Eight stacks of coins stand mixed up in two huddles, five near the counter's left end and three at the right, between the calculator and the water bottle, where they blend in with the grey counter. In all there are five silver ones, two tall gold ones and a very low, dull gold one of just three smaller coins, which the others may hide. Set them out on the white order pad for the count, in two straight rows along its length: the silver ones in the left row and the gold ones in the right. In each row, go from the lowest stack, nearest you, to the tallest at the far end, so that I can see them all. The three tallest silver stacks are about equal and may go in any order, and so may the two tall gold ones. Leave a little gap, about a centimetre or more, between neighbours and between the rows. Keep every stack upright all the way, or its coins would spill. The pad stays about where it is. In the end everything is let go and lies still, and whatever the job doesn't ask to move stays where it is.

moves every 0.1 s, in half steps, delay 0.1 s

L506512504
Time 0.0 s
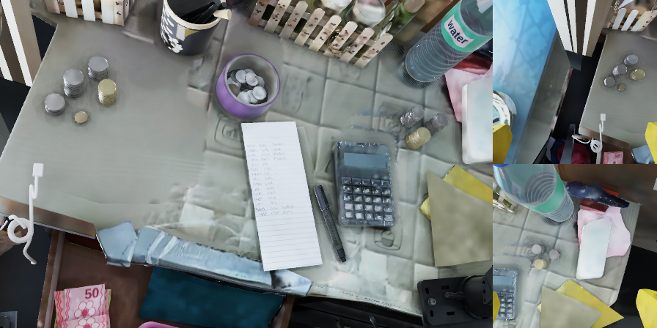C565 R651606338495588547599500511094 L455605317494587548599500511094

L511522509
L524544520498514500500
L533556533500526500500
L526538530504524498500
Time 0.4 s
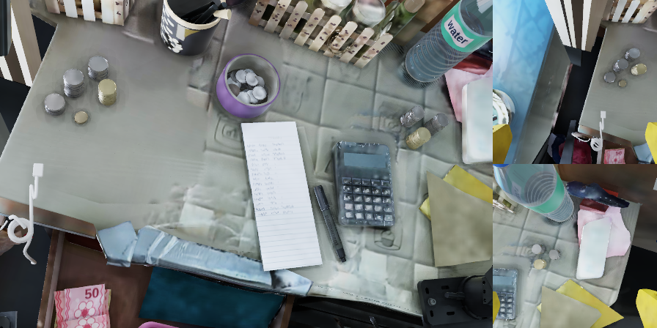C565 R651606338495588547599500511094 L457612318496590544600502507094

L531536535506532499500
L539540539506540497500
L543554542504550498500
L546560544502554498500
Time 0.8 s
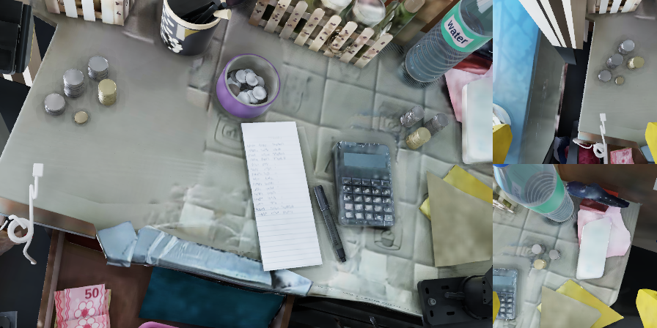C565 R651606338495588547599500511094 L461620321503590543600501490094

L546558546502556498500
L546556546502558498500
L547556542502558498493
L545556540502558498493
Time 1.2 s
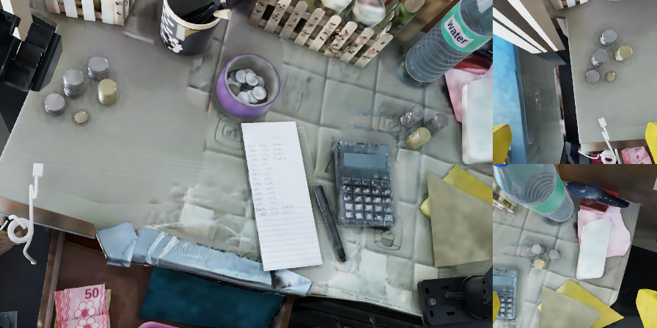C565 R651606338495588547599500511094 L468631326514592537593500464092

L543556540502556498487
L541558538502556498490
L543560538502556498486
L543562536502558500490
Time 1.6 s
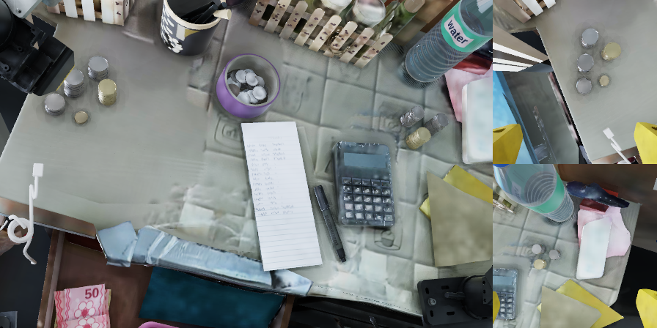C565 R651606338495588547599500511094 L473641331522593530581499442074

L545564536502558500486
L545566534502558500491
L545562532502554498492
L544552530504548496500
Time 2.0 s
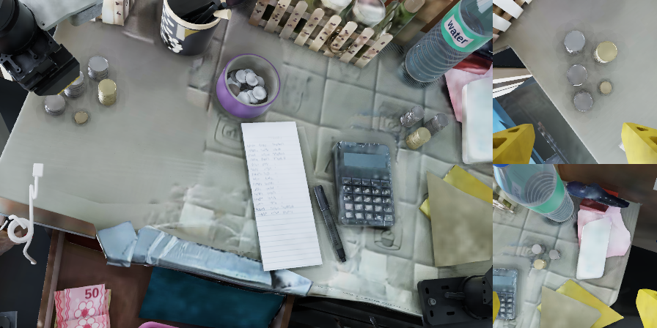C565 R651606338495588547599500511094 L477653335527594520564498423060

L538536529506540497500
L532524527506530495500
L528516524506524495500
L524516520504520494500
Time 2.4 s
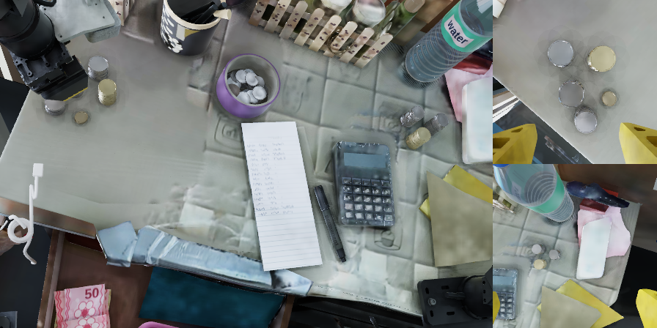C565 R651606338495588547599500511094 L480660338529594516552498414058

L523512516504516494500
L519512514504512494500
L519510512503508494500
L517512509501506494500
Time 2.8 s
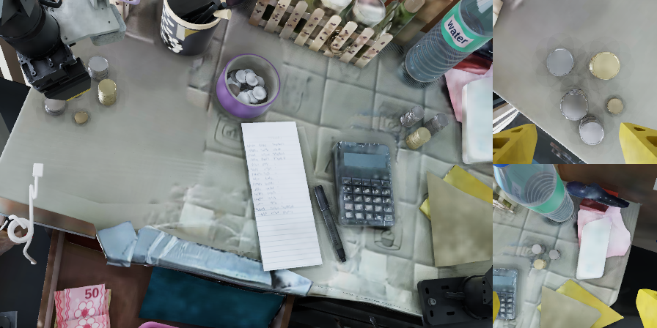C565 R651606338495588547599500511094 L482663339530594516547500412058

L516516505498504496500
L514516503498504496500
L512514501500504496500
L510514499
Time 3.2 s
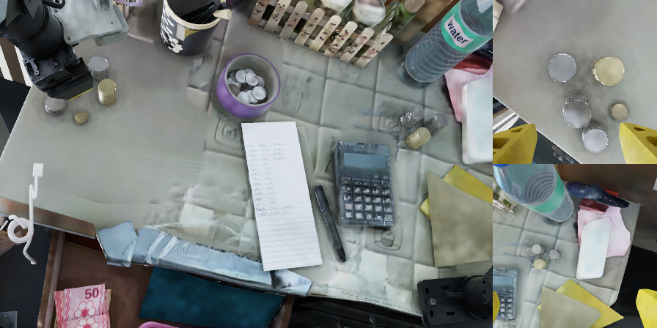C565 R651606338495588547599500511094 L482664340530594517547500412058

L508514497
L508510497496504496500
L508508497
L508508497496504496500
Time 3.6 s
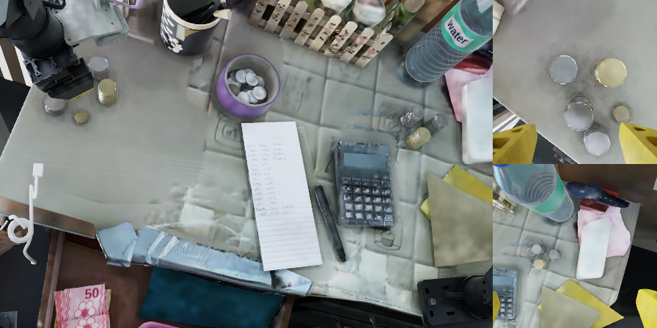C565 R651606338495588547599500511094 L482664340530594517547501412058

L508508497
L508508497496502496500
L508508497
L508508497
L506506497
L506506497
L506506497
L506506497
L506506497
L506506497
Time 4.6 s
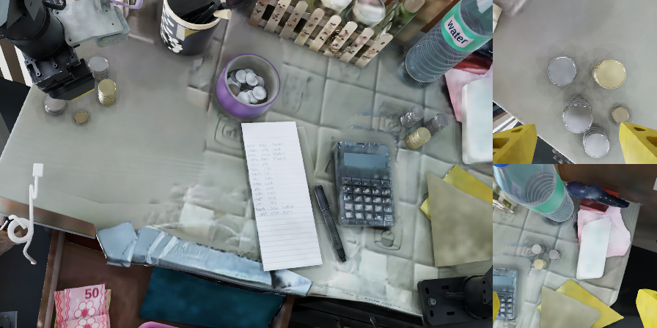C565 R651606338495588547599500511094 L483665340532594516547500411058

L504504496
L502502498
hold
hold
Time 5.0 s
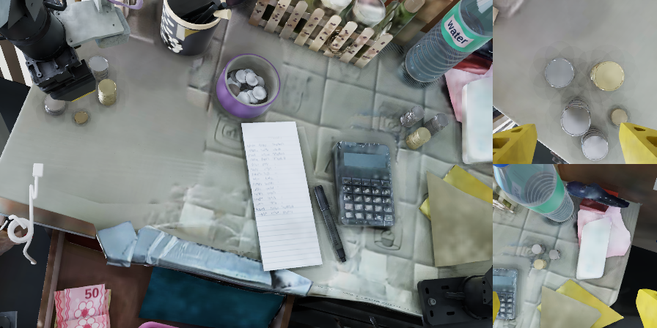C565 R651606338495588547599500511094 L483665340532593515546499411058

R498504500 L502510504
R496506500 L503518510
R494514499 L503530510
R492520497 L503532508
R486526497 L503532506
R482524496502504500500 L502532504
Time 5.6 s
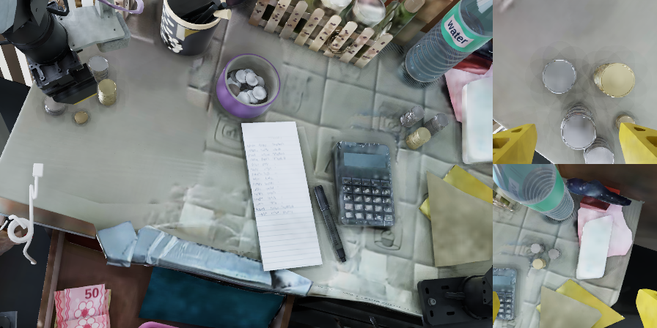C565 R650610338495589545599500511094 L483671341532594514546498411058

R480528496502506500500 L502534504
R480532496502508500500 L502534504
R480540498502510500500 L502526504
R478544498502512500500 L502518504
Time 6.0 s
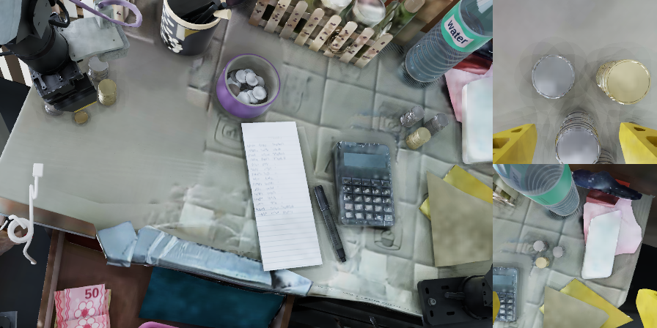C565 R646616337495590543599500510094 L483676340532594514546497411058

R476546500502514500500 L502508504504502500460
R476546502502516500500 L502502502502502500460
R478544502504518500500 L500502502502502500461
R478546502504518500500 L500502500502500500475
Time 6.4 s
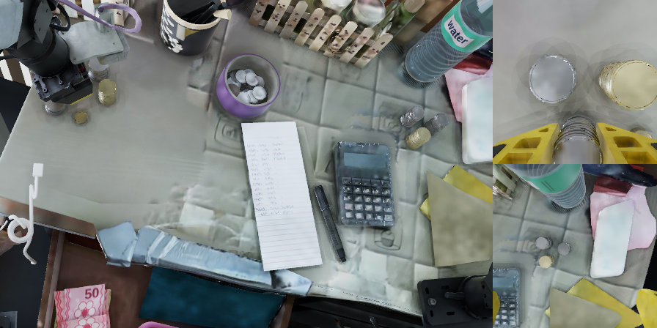C565 R642626337497591541600500506094 L484677341532593515546498411025

R478546502504518500495 L500488500502500500475
R478546502504518500495 L498472498502500500475
R480544504502518500492 L498444498
R482542502502518500494 L498414498
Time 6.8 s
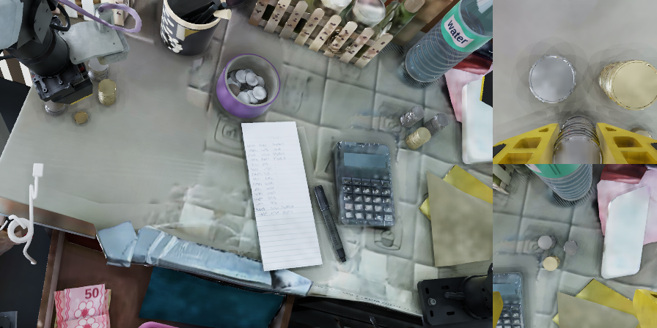C565 R638635336500592539600500501087 L483677340532594514546497411025

R488528503504516500500 L500408502
R486536503502516500493 L515388507508498499490
R484542503500516500494 L526384500508494499490
R486536501500512500500 L524404496506494499490
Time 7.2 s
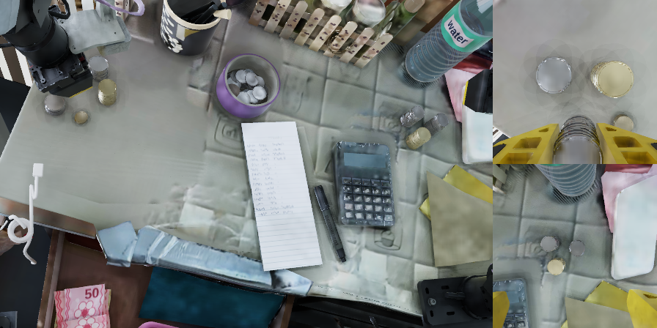C565 R635640336501592539600500495079 L485668340532594512546496411025

R490534501500512498494 L539420485506486501490
R490532501500512498494 L552434480506478501490
R488536501498512498500 L564436479506474501490
R488538499498512498493 L572442480508472501490
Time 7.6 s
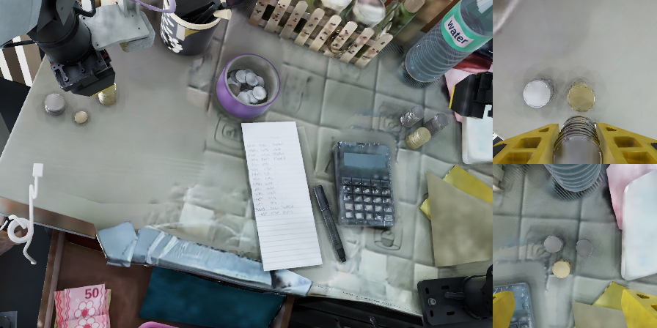C565 R632645336503592539600501492073 L495662336531594512548495413025

R490538499498512498493 L569446486510466501490
R490536499498510498500 L571450492512462501490
R494526499498508498500 L550450504514466499490
R496526500498508498494 L551448510516466497490
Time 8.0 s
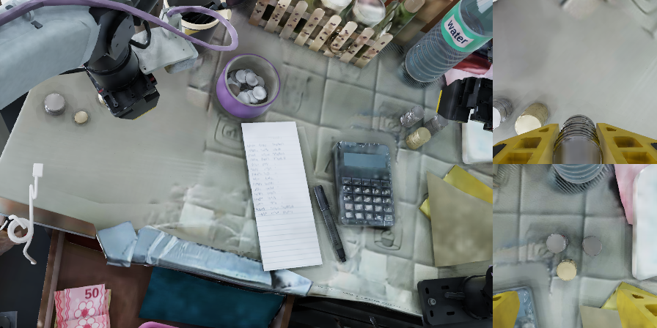C565 R630650336504593537599501488067 L507662329527596512556494417025

R496526498498508498494 L559450511518464496490
R494532496498508498500 L572452508518460496490
R494528496498506498500 L561456511516468495490
R494526496498506498500 L561462511514466495490
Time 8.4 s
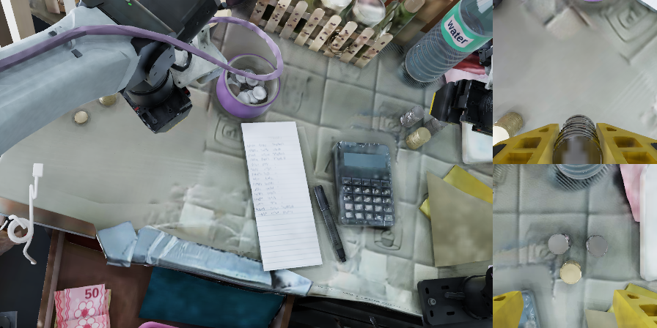C565 R629653336504593537599501486062 L518659325525595517565497424025

R496524498498506496500 L563470511512462497490
R494528496498506496500 L572476506512460499490
R498524496498506496500 L558476505512468499490
R499524494498506496500 L556474501510468499490
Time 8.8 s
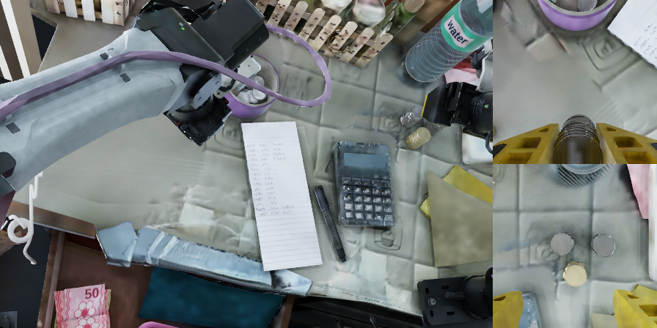C565 R627656336505593537599501484062 L531659322523595522574497433025

R498522496498506496500 L556474503510464501490
R499526494496506496500 L568474504510460501490
R501524494496506496500 L550476504510468501490
R501522494498504496500 L549486496510468501490
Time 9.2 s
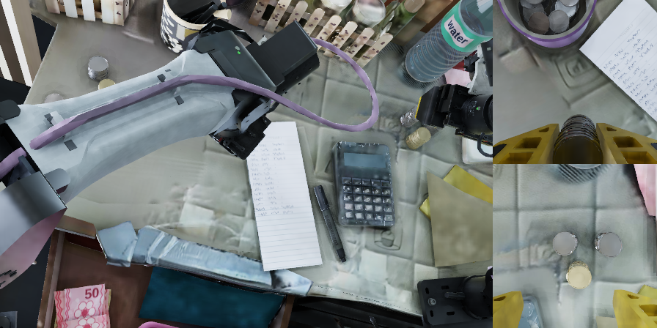C565 R626658336505593536599501483062 L541659320521595525580498441025

R501524494498504496500 L548492498510466501490
R499524494 L552492504512466501490
R501524494498504496500 L550506504512468501490
R501522494 L538512501510472501490
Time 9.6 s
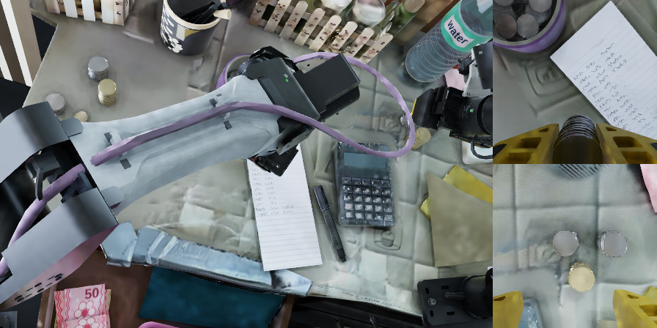C565 R626661336505593536598501482062 L550662316517595526586499449025

R503520494 L527510508510474501490
R503520494 L515510515512478501490
R503518494 L510504521514480499490
R503518494496504496500 L506500523514484497490
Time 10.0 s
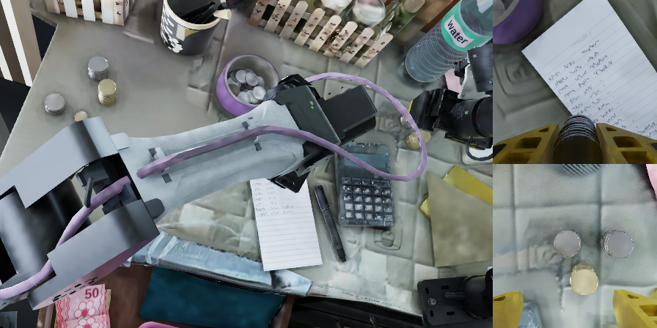C565 R625662336505593536598502482062 L554668314513596526590500456025

R503516492496504496500 L508496525514486497490
R505514492 L504500520514490497490
R505514492 L502504520512492499490
R505514492 L500504520512492501490
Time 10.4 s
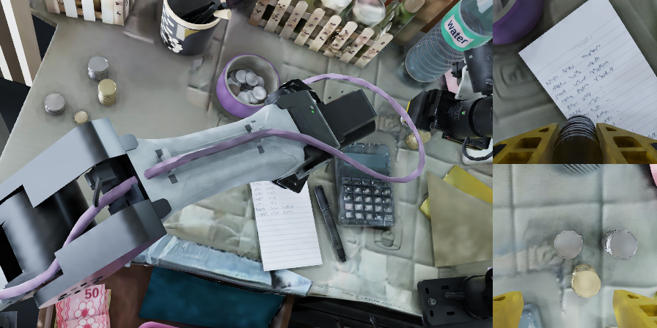C565 R625663336505593536598502481062 L554670314514595527591499458025

R505518490 L500500520512492499490
R505520490 L500500520512492499490
R505520490 L498496520512494499490
R505518492 L500494520512494499490
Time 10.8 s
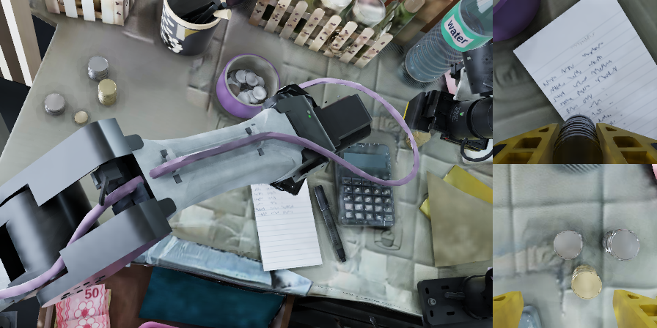C565 R625665336505593536598502481062 L555672314513595527591499459025

R505514492 L500490520512494501490
R505512492 L498490520512494501490
R505512490 L498488518512494501490
R505512490 L498486518512494501490
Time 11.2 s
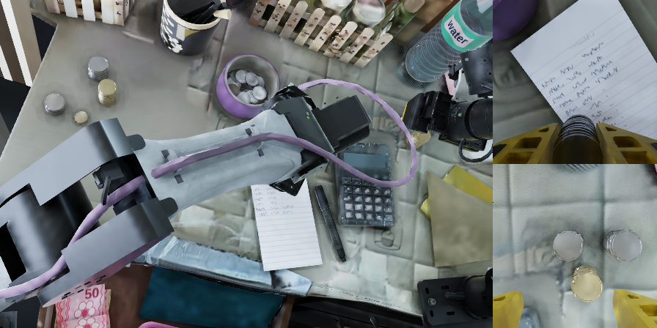C565 R625665337505593536598502481062 L555673314514595527591499459025

R505512490 L498486520512494501490
R505510490 L498486520512494501490
R507510491 L498486520512494501490
R507510493 L498486518512494501490
R507508493 L498486520512494501490
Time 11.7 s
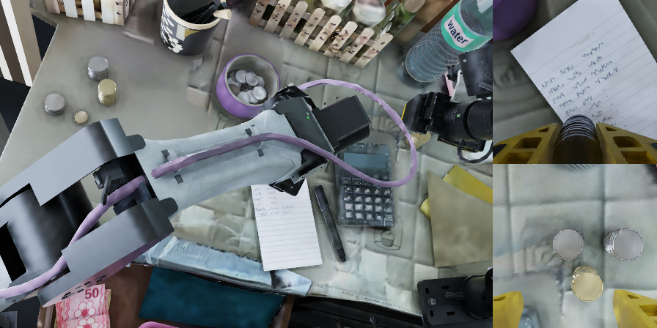C565 R625666336506593536598501481062 L554673315513595528591500459025

R505508492 L501486516510494499490
R505506492 L501488516510494499490
R504506494 L501486514510494499490
R504506494 L501488514510496499490
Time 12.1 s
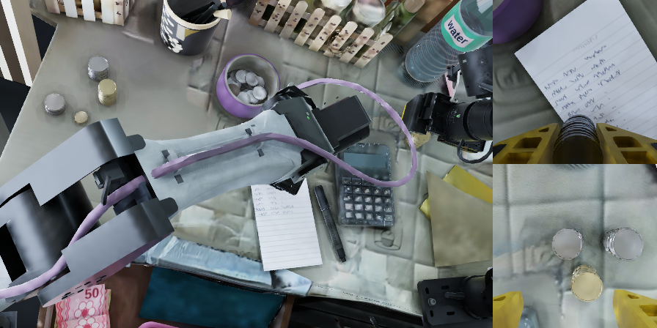C565 R625666336506593536598501481062 L554673315513595529591500459025

R504506494 L499488512508496501490
R504506494 L499488512508496501490
R504506494 L499488512508496501490
R504506494 L499488512508496501490
